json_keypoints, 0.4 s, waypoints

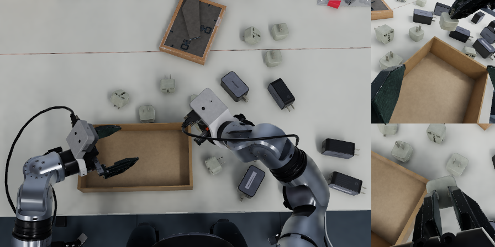R 326 -35 112, 51 40 -76, 66 -75 6, 14. L 273 131 127, 39 -86 -32, -84 -48 26, 82. Camera 54 11 917, 31 -1 -95, -2 -100 0
{"right": {"points": [264.4, -82.1, 202.9, 314.9, -22.1, 110.6, 337.2, -47.1, 112.7]}, "left": {"points": [226.8, 235.0, 165.4, 230.6, 107.2, 140.0, 316.0, 155.7, 113.1]}}

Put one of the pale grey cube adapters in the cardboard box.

{"right": {"points": [288.3, -60.8, 219.1, 307.3, 3.7, 119.2, 325.9, -3.5, 120.1]}}
